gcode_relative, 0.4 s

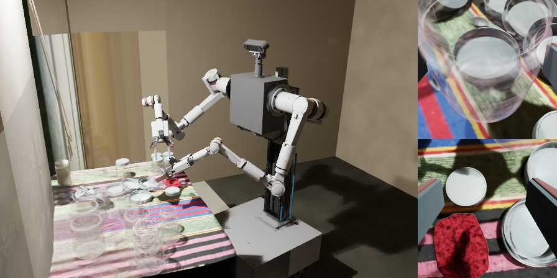R 591 -99 174, 22 52 -83, 93 -37 1, 60. L 673 14 134, 57 -62 -54, -73 -68 1, 76. Base. Camera 1388 1448 905, -54 -77 -34, -82 57 0

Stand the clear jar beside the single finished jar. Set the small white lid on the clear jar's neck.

T1 G91 G1 X-4.4 Y7.3 Z-26.7 A-0.1 B0.0 C-1.1 S60.8
T2 G91 G1 X0.0 Y0.0 Z0.0 A0.0 B0.0 C0.0 S65.8
M100 (base) 0.0 -0.1 0.0
